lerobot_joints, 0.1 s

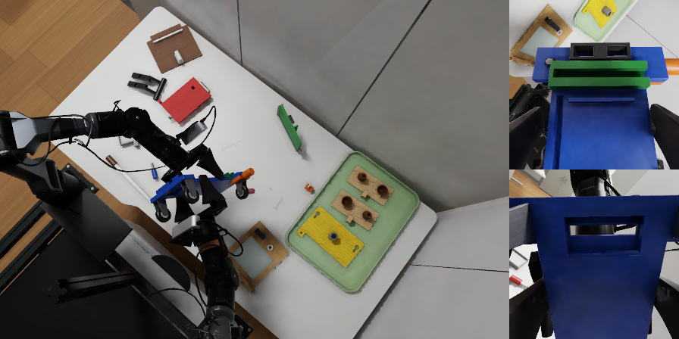R joints 38 72 -23 -31 -43 -24, 224 -29 296, 50 86 -7, 66 -33 68, 91. L joints -30 96 -58 -80 50 -20, 258 -33 255, 2 -90 -44, 67 -31 67, 99. Camera 204 -239 1191, 16 14 -98, 64 -77 0
{"right_j1.pos": 37.6, "right_j2.pos": 71.9, "right_j3.pos": -22.8, "right_j4.pos": -30.5, "right_j5.pos": -43.5, "right_j6.pos": -23.5, "right_grip.pos": 91, "left_j1.pos": -30.2, "left_j2.pos": 96.2, "left_j3.pos": -58.3, "left_j4.pos": -80.3, "left_j5.pos": 50.1, "left_j6.pos": -19.8, "left_grip.pos": 99}

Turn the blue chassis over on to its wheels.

{"right_j1.pos": 38.0, "right_j2.pos": 71.2, "right_j3.pos": -23.6, "right_j4.pos": -29.8, "right_j5.pos": -43.8, "right_j6.pos": -24.2, "right_grip.pos": 50, "left_j1.pos": -32.0, "left_j2.pos": 97.8, "left_j3.pos": -58.8, "left_j4.pos": -82.2, "left_j5.pos": 47.5, "left_j6.pos": -18.6, "left_grip.pos": 100}
